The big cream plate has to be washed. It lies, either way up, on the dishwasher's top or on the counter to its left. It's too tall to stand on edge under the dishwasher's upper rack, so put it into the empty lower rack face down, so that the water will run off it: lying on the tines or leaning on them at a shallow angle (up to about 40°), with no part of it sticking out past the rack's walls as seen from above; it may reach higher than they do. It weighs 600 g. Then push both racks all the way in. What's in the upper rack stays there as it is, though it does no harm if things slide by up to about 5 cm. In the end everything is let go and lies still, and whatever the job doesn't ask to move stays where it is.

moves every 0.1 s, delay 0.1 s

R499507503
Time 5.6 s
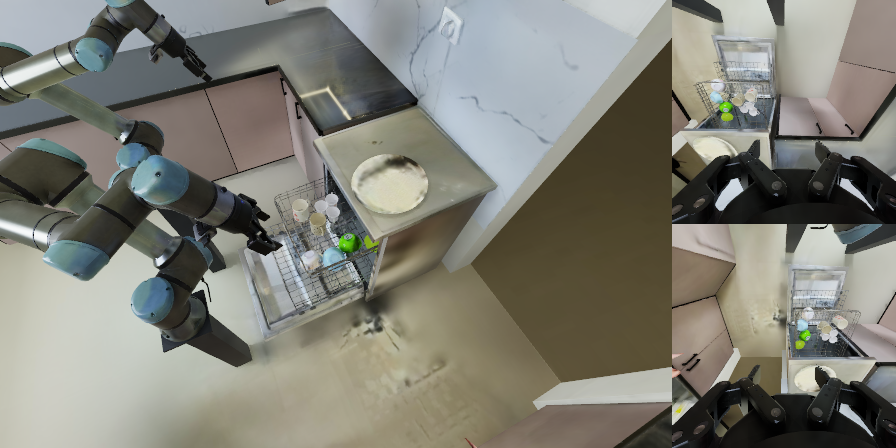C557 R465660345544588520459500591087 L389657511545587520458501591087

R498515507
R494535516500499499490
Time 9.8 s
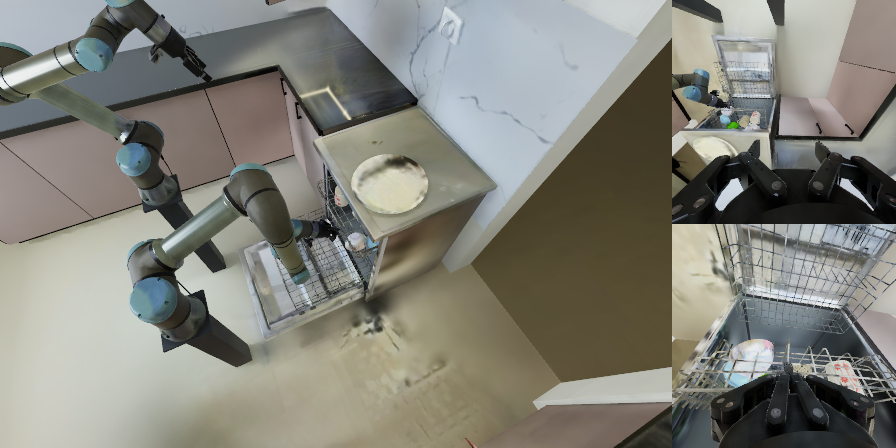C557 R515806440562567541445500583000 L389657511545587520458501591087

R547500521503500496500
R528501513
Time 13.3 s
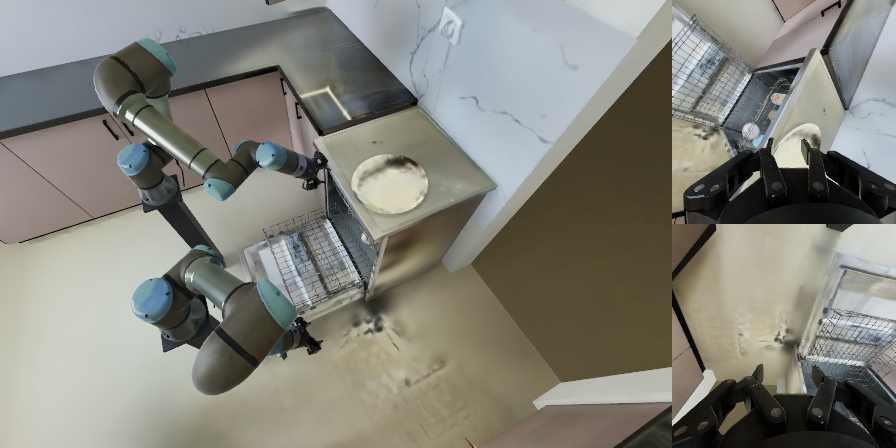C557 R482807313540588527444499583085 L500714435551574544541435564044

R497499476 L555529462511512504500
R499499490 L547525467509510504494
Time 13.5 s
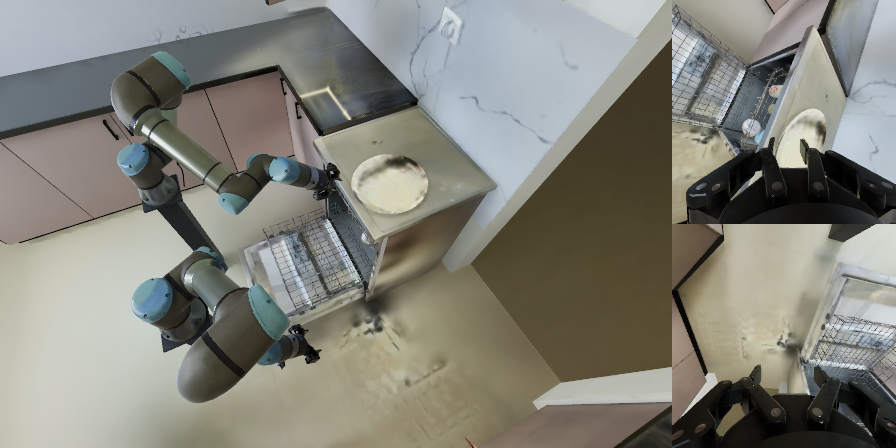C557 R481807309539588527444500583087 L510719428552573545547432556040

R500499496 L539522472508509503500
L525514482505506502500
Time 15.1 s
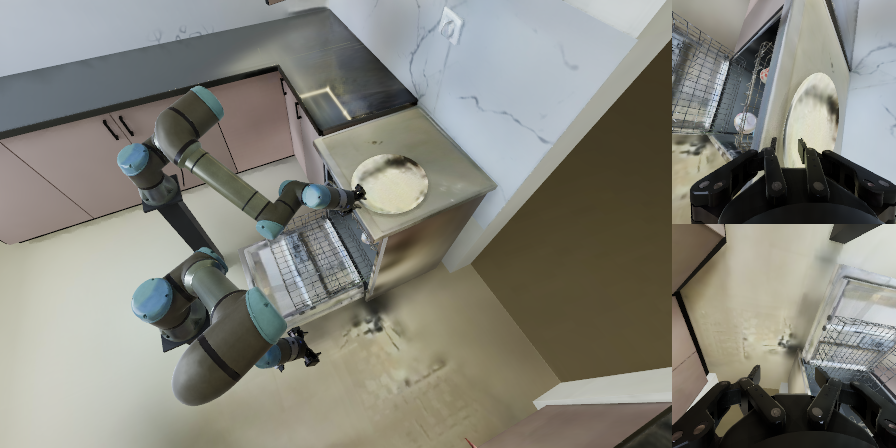C557 R481807308540588526444500583087 L531737427554570546554429545037

L513509511
L509505508
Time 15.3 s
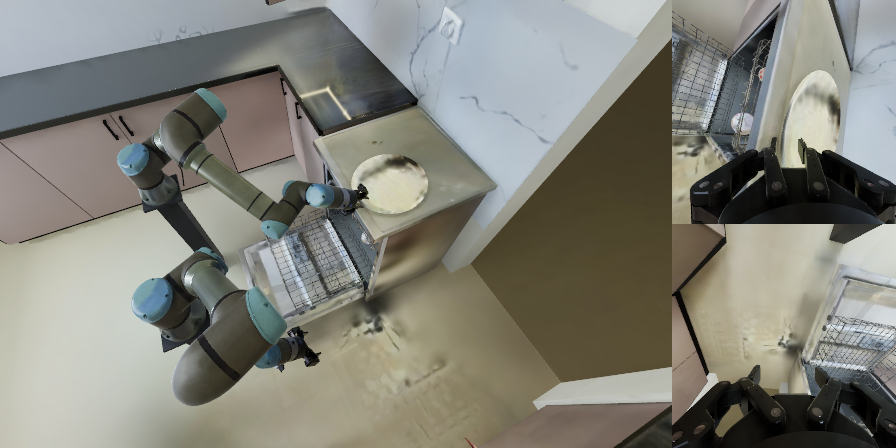C557 R481807308540588526444500583087 L533739429554571546554429545037

L505504504
L501501501500500500467
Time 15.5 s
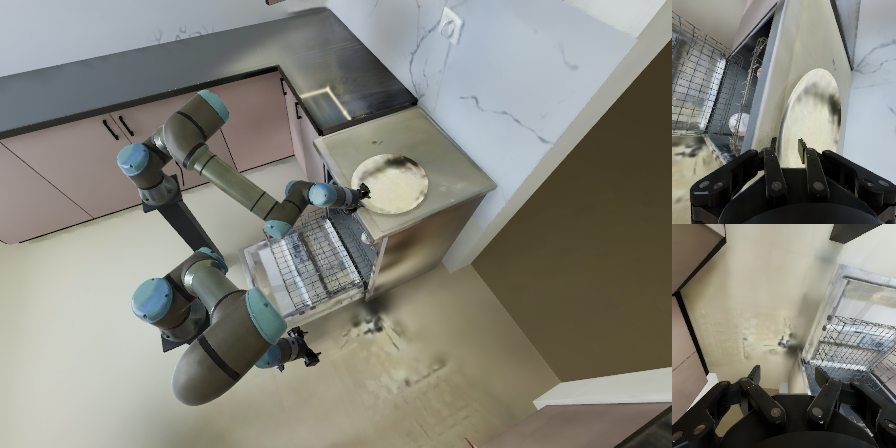C557 R481807308540588526444500583087 L534739430554571546554429545037

L501501501500500500467
L500501501500500500468
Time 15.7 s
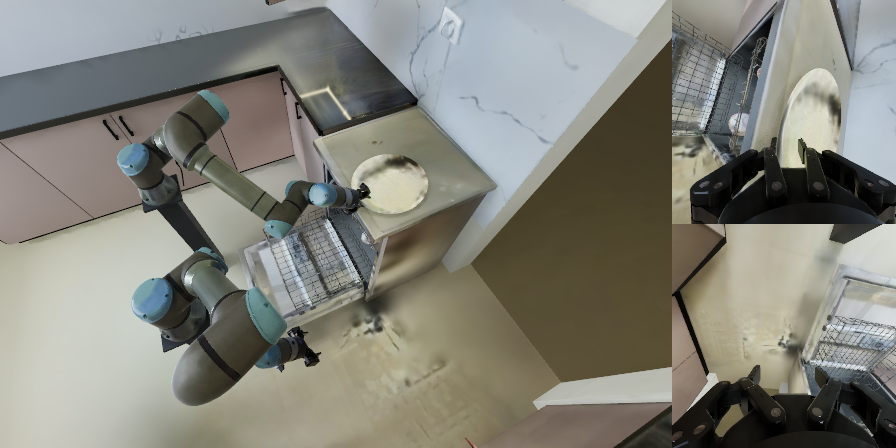C557 R481807308540588526444500583087 L534739430554571546554429545021

L500501501500500500484
L500501500500500500495
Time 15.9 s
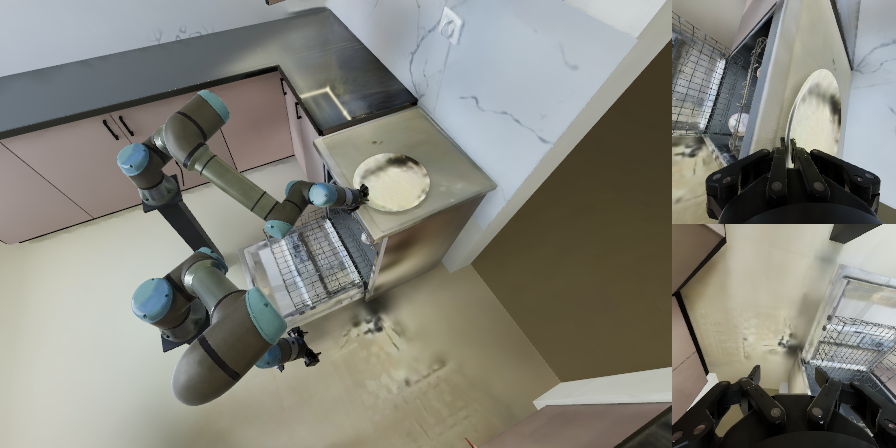C557 R481807308540588526444500583087 L534739430554570546554429545010

L500501500500500500495
L500501500500500500495
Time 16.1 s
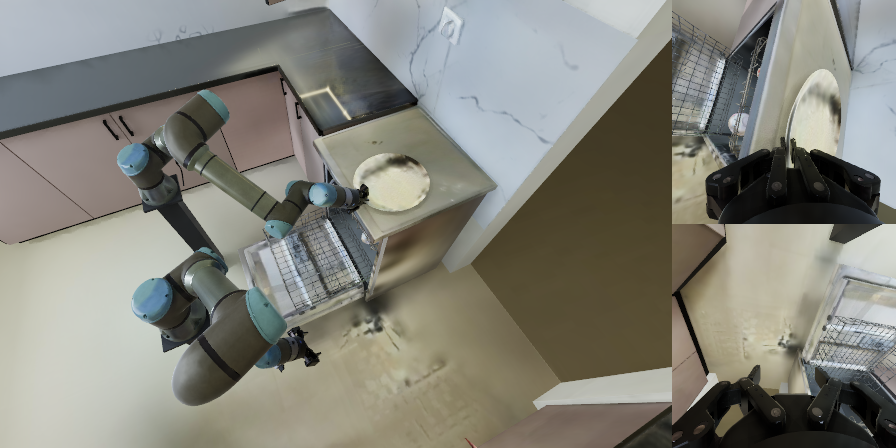C557 R481807308540588526444500583087 L534740430554570546554429545010

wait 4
L500497500500500501490
L500494500
L501484501
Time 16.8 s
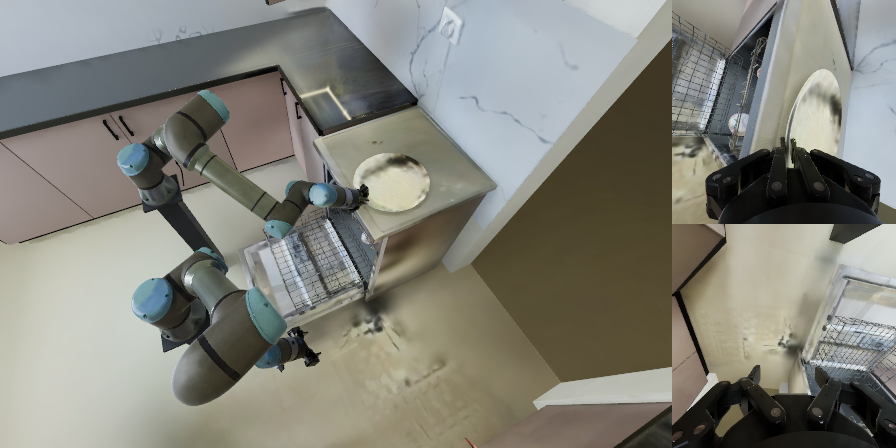C557 R481807308540588526444500583087 L534739430554571546555430545010

L503475502
L506458504
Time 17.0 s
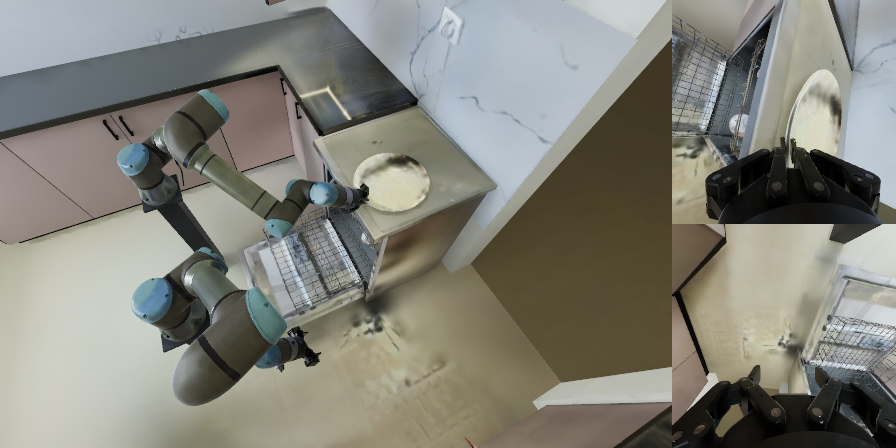C557 R481807308540588526444500583087 L534737431553571546555430545009

L509449506
L508440506
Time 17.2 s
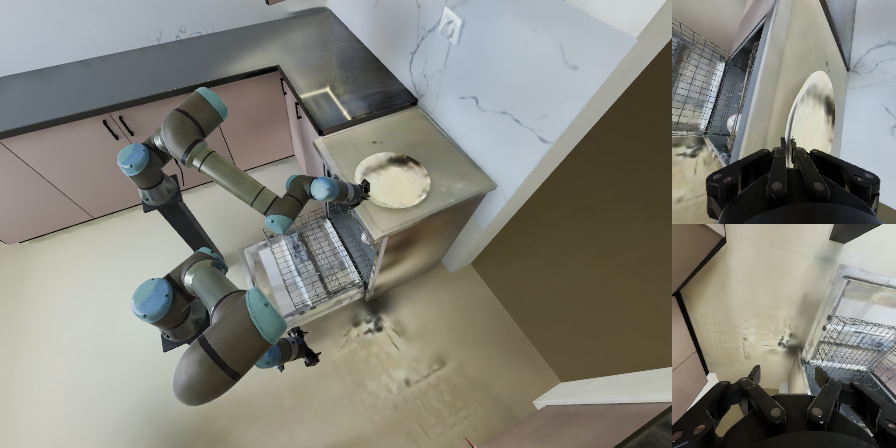C557 R481807308540588526444500583087 L536729432553571546555430545009

L506441504
L502446501
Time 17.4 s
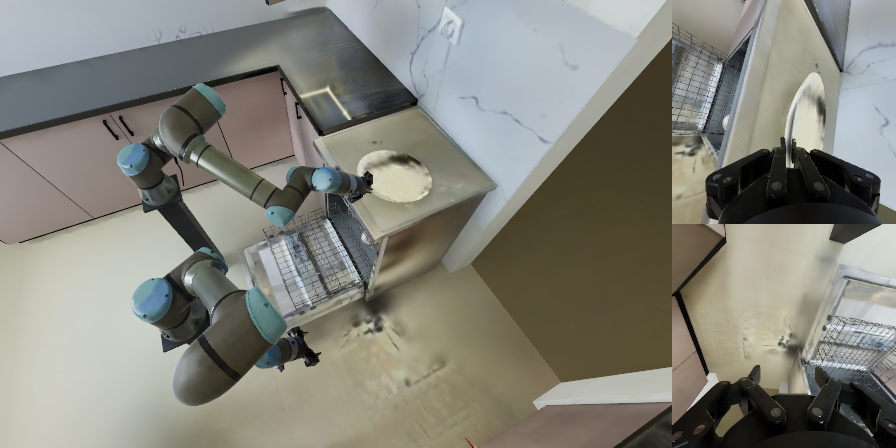C557 R481807308540588526444500583087 L537720433553571546555430545010

L499453498
L498467498
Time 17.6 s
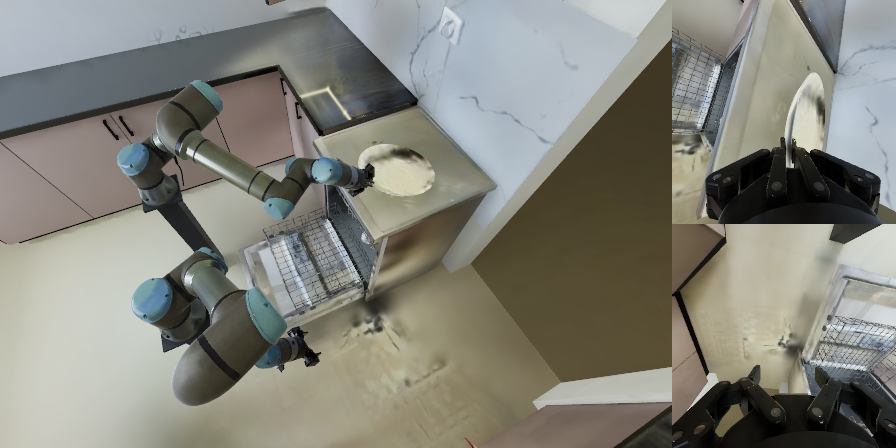C557 R481807308540588526444500583087 L537712433553571546556430545010

L498475497
L500485497
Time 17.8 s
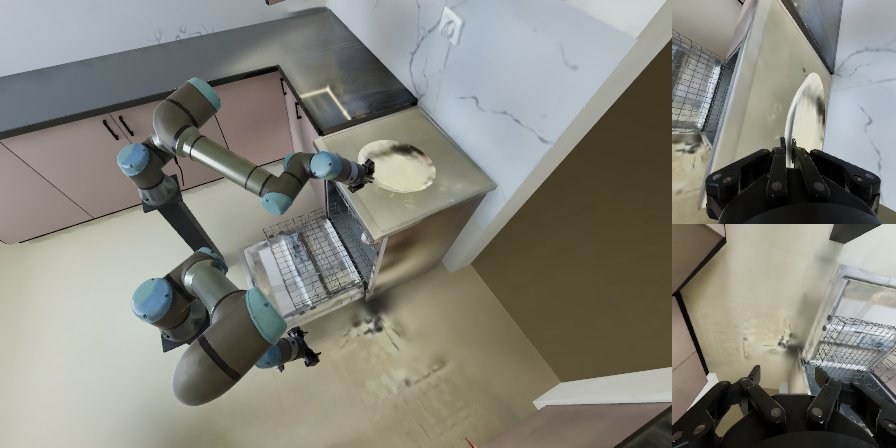C557 R481807308540588526444500583087 L536709432553571546555430545010

L500489498
L501492499
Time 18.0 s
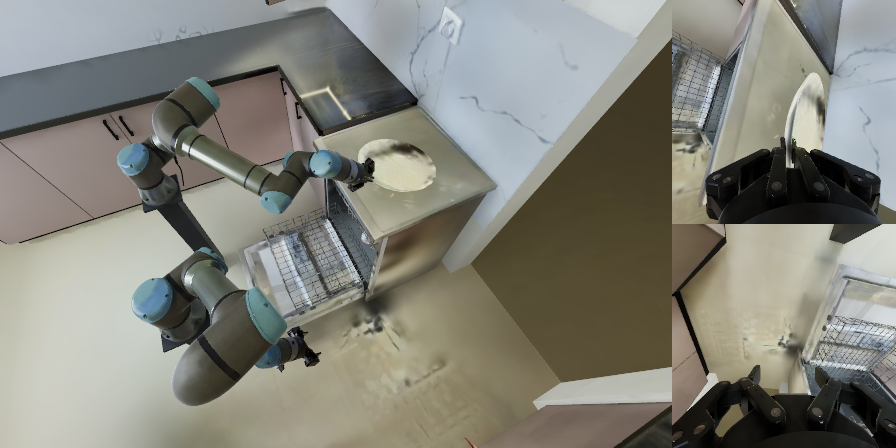C557 R481807308540588526444500583087 L536708432553571546555430545010

L500493499
L500493499
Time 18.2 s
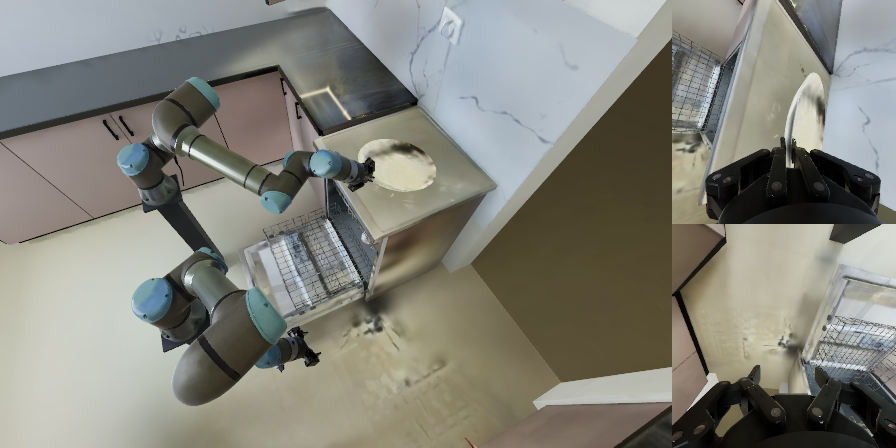C557 R481807308540588526444500583087 L536707432553571546555430545010

L500493499
L500495499
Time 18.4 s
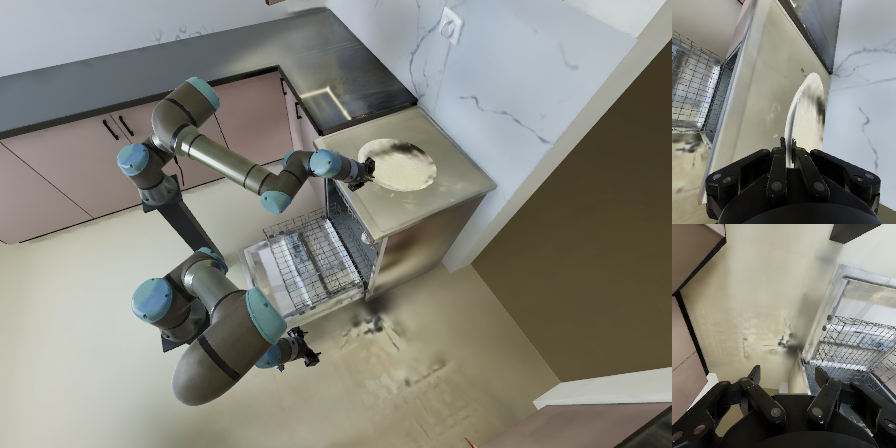C557 R481807308540588526444500583087 L536707432553571546555430545010

L500497499
L500498500
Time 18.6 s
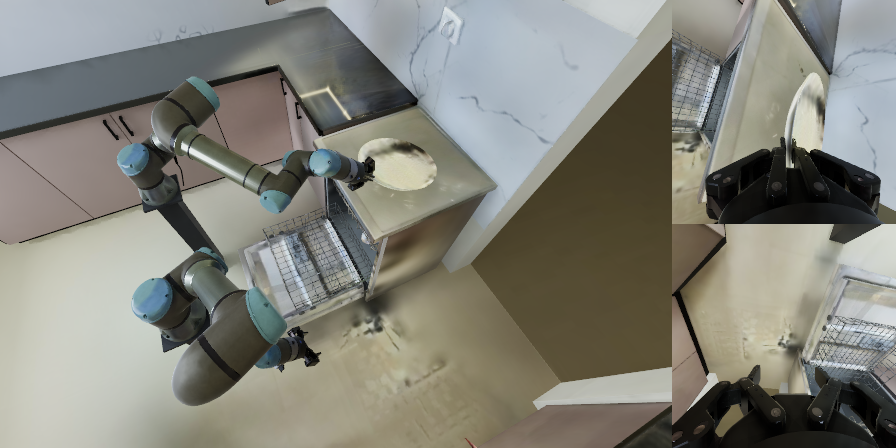C557 R481807308540588526444500583087 L536706432554571546555430545010

hold
hold
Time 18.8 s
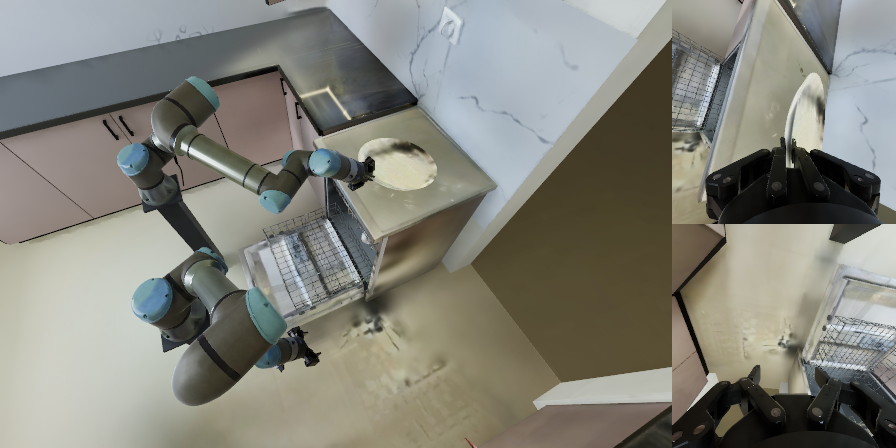C557 R481807308540588526444500583087 L536706432554571546555429545010

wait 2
L494499502500498500490
L488497504500495500490
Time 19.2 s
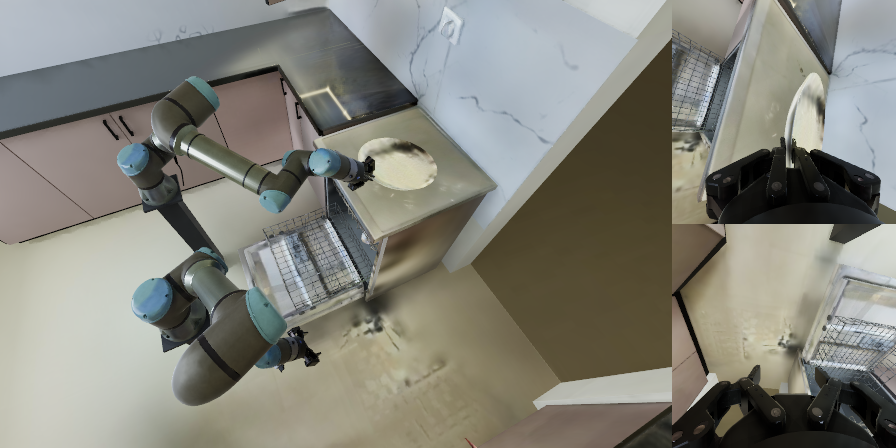C557 R481807308540588526444500583087 L535706432553571546554429546010

L470492509499488501490
L458488513498483501490
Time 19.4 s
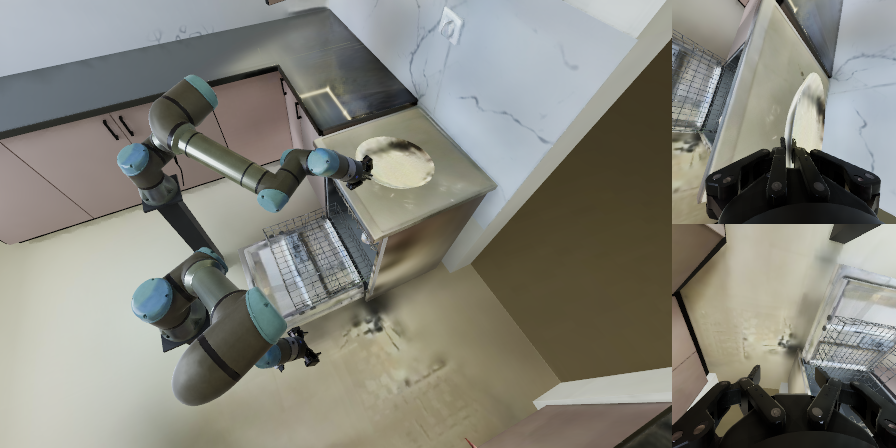C557 R481807308540588526444500583087 L532705433551571549552430549010

L444484516498477501490
L440482516498475501490
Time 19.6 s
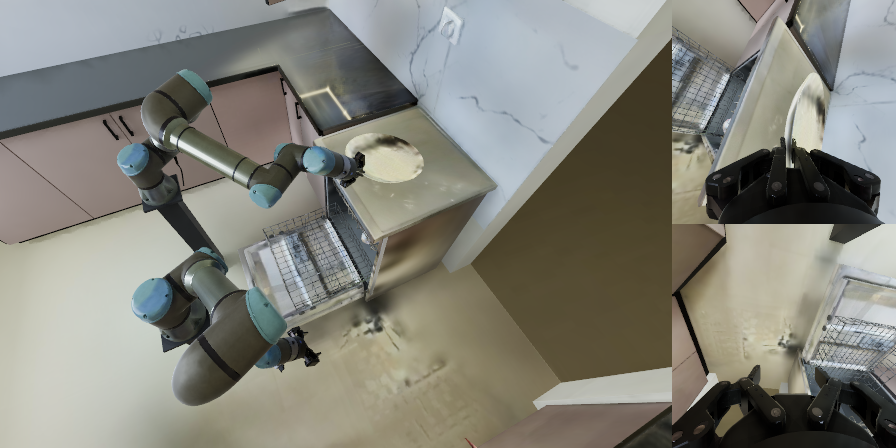C557 R481807308540588526444500583087 L519701437541572556543431558010

L436482513498473501490
L437483512498472501490
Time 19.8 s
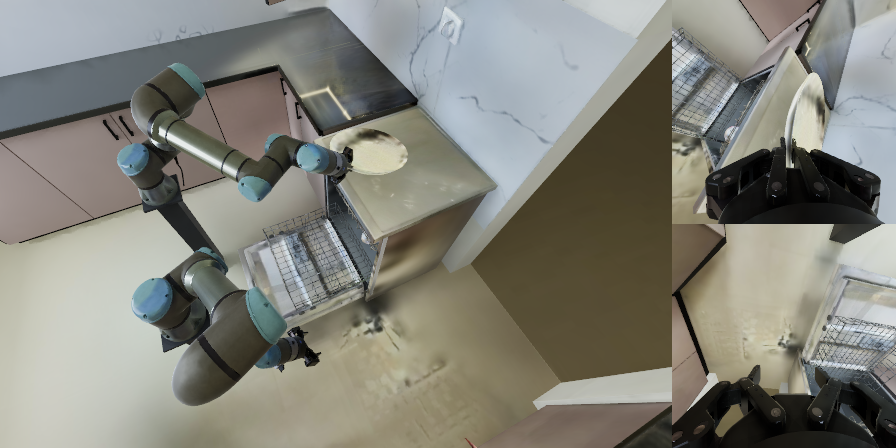C557 R481807308540588526444500583087 L508698440530573561532432566010

L438486509496470502490
L438487509495468502490
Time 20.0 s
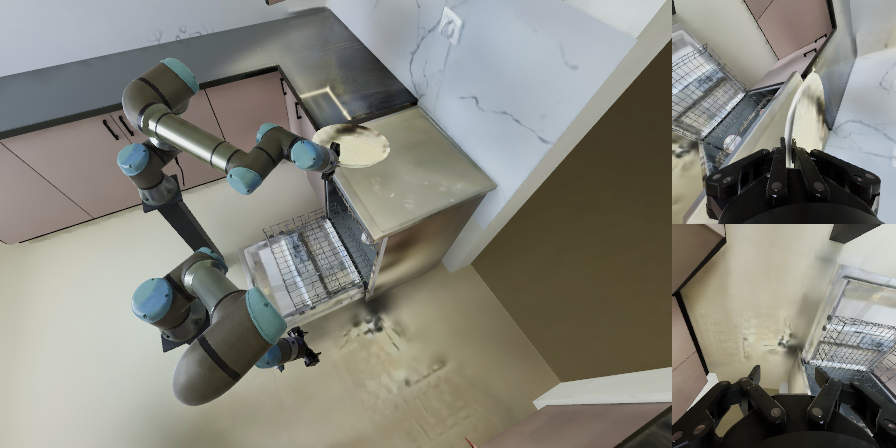C557 R481807308540588526444500583087 L499696442520574564523433571010

L442491506492467501490
L445495506491466500490
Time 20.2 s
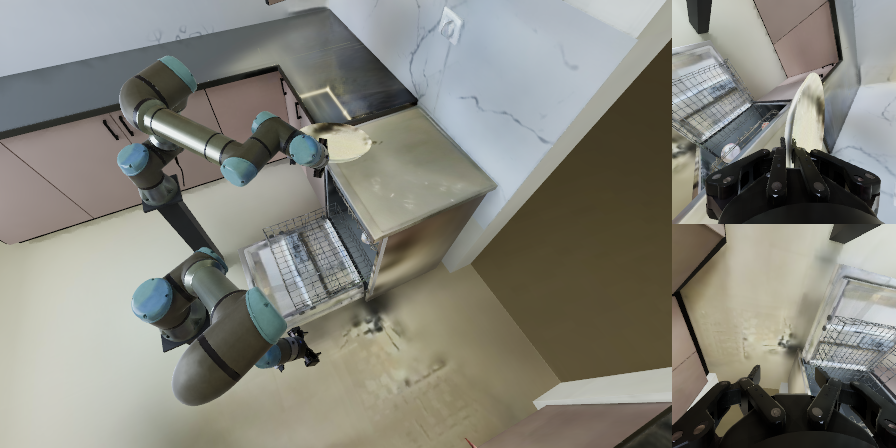C557 R481807308540588526444500583087 L486694443503578562504438578010

L453502504487467499490
L458506503486468498490
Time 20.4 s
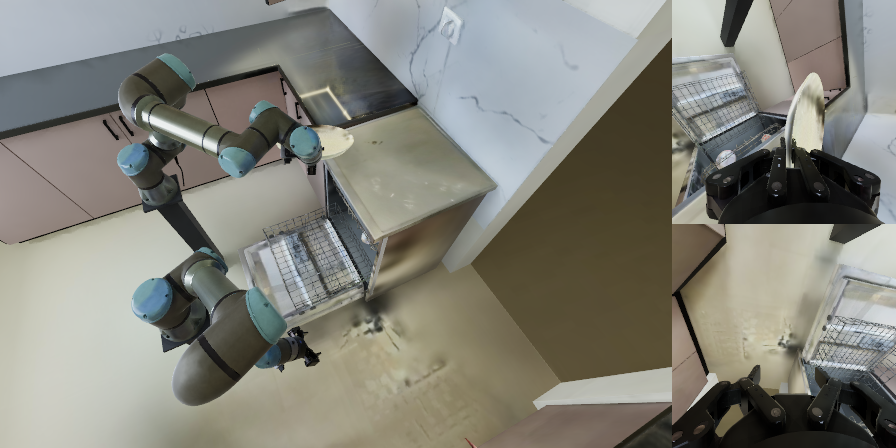C557 R481807308540588526444500583087 L479694443494582557491442581010

L466514502484470496490
L471520501483470494490
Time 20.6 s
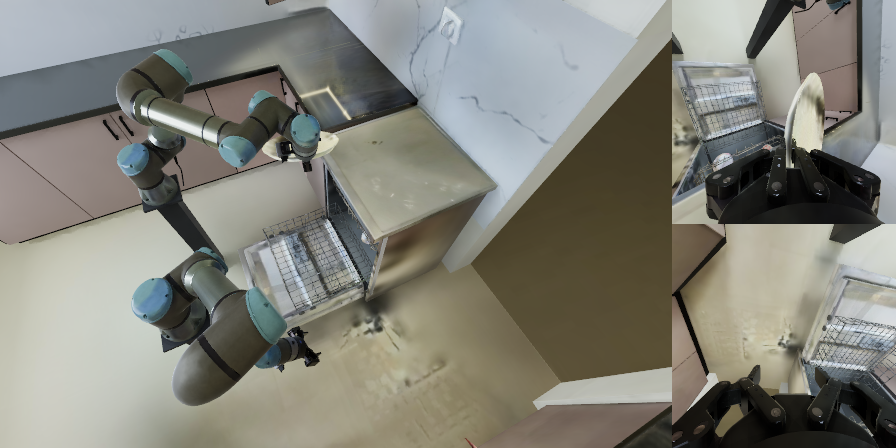C557 R481807308540588526444500583087 L472695444486587547474451583010

L479527501481472491490
L483531501481473490490
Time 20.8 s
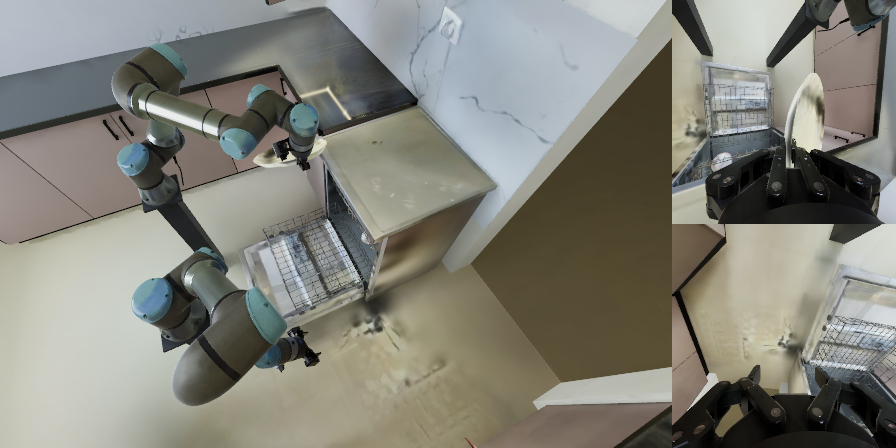C557 R481807308540588526444500583087 L468700444483593533456463582010

L489536501481475487490
L493539501481476486490
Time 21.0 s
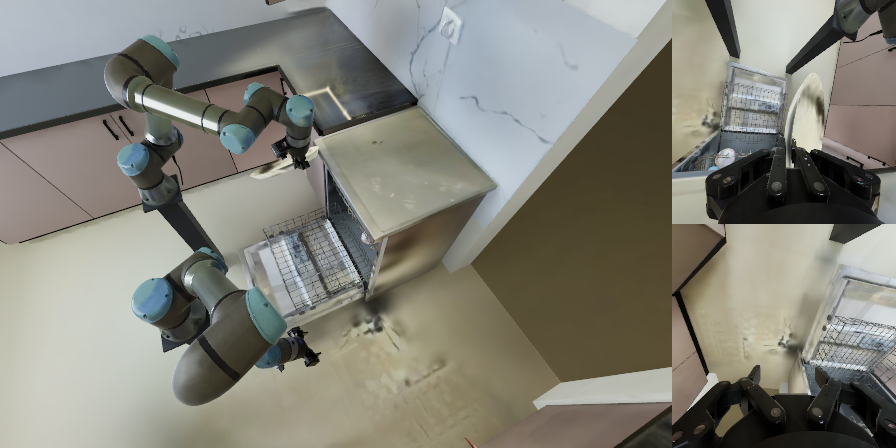C557 R481807308540588526444500583087 L466706444486597519441476577010

L498540501482479484490
L500540501484481484490
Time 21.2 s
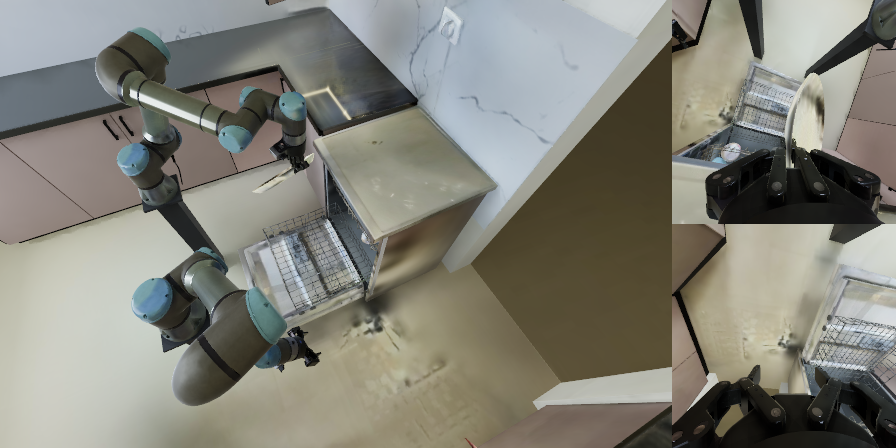C557 R481807308540588526444500583087 L466715444497600503427496568010

L502539501486483484490
L503539502487484484490
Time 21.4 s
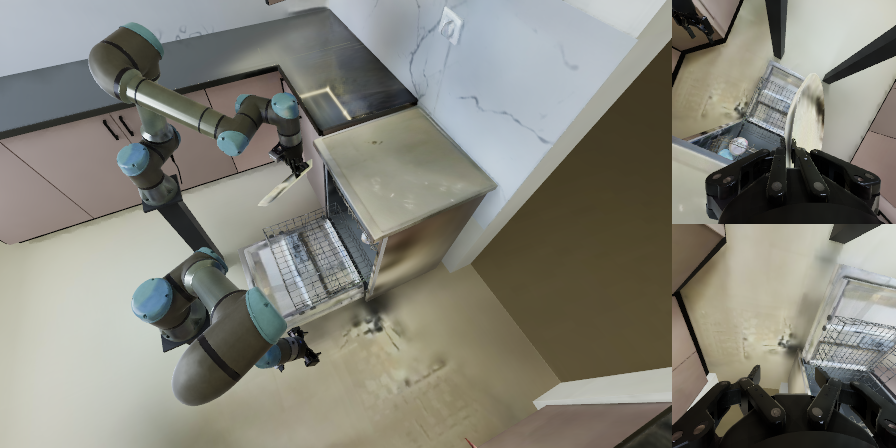C557 R481807308540588526444500583087 L466721444506600497421506561010

L504539503489486484490
L504538502490487484490
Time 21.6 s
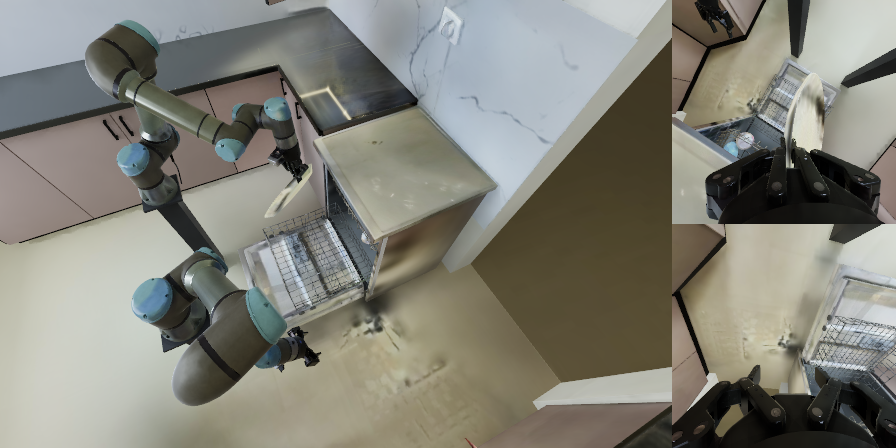C557 R481807308540588526444500583087 L467729445519597489417522551010

L505537502491488484491
L505538502491489485491
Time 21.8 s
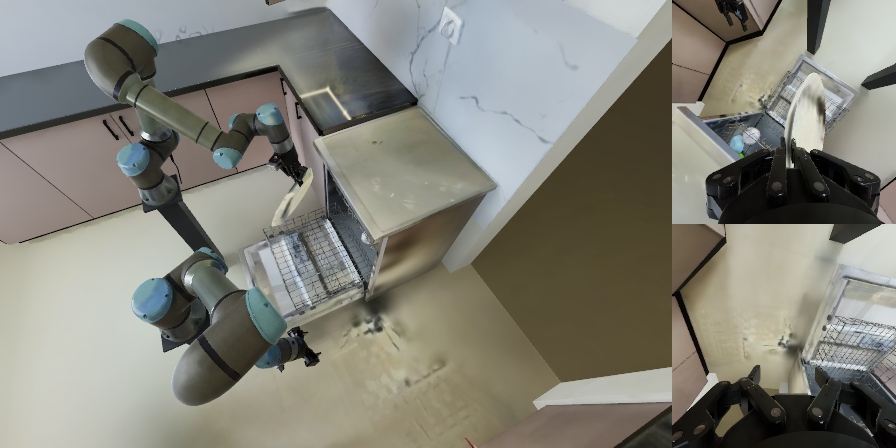C557 R481807308540588526444500583087 L468734445528595486416531545009

L505539503493489485492
L505538503493490486492
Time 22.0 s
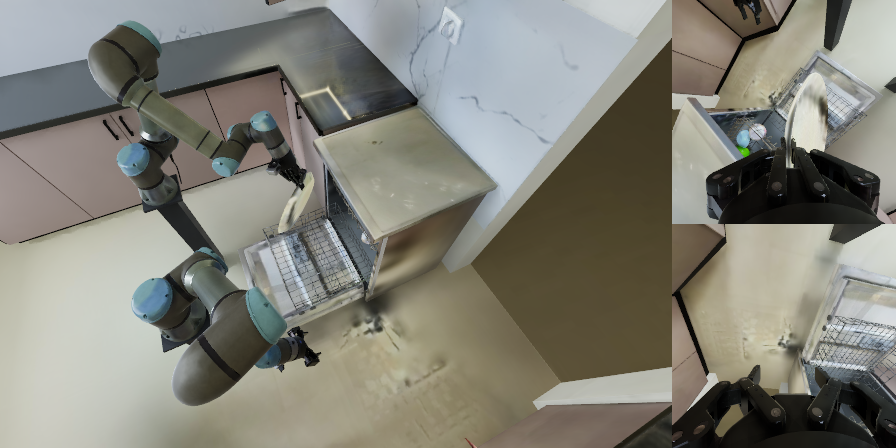C557 R481807308540588526444500583087 L469740445538591484417542537009

L504538503494490486492
L504539502494491486492
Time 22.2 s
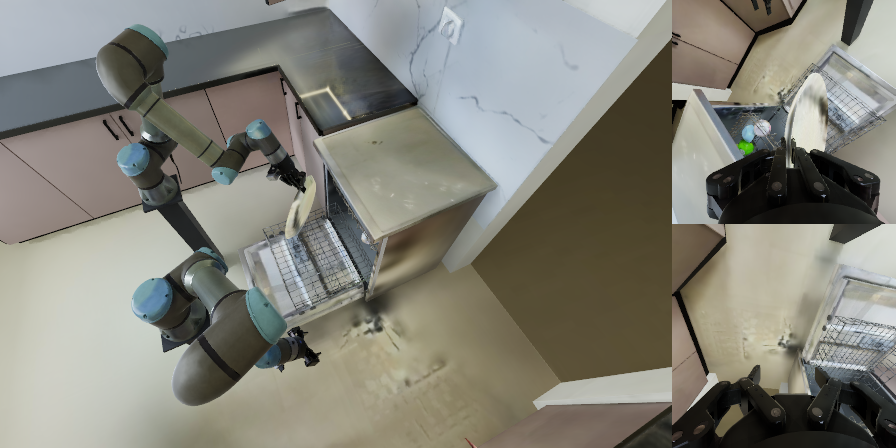C557 R481807308540588526444500583087 L470746446548586483419551530009

L504540503495490486492
L504540503496491485492
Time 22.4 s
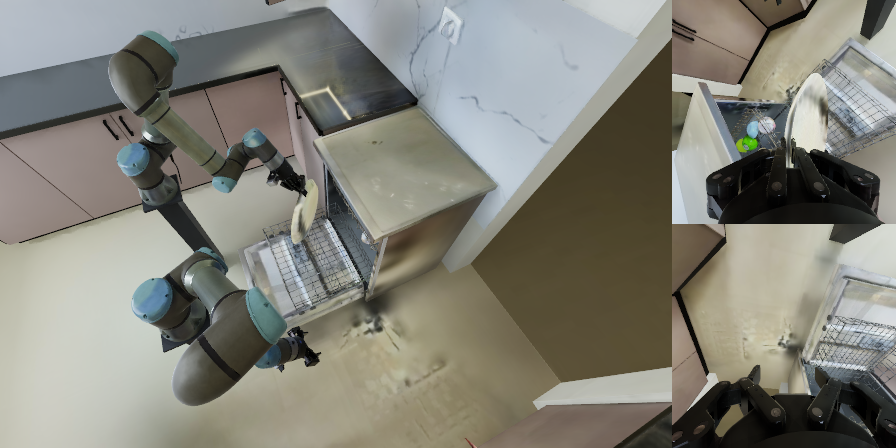C557 R481807308540588526444500583087 L471753447557580483423560523009

L504541503496491485492
L503543503497491485492
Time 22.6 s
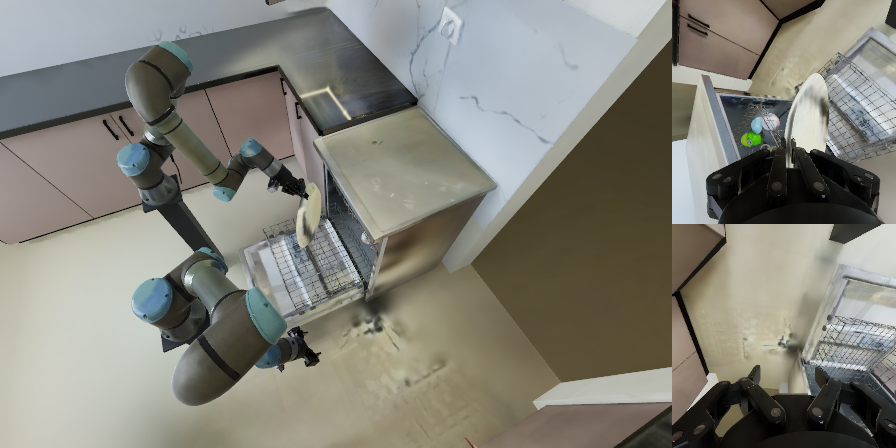C557 R481807308540588526444500583087 L472762448568572486430570516009

L503546503497490485492
L503548503497490484492
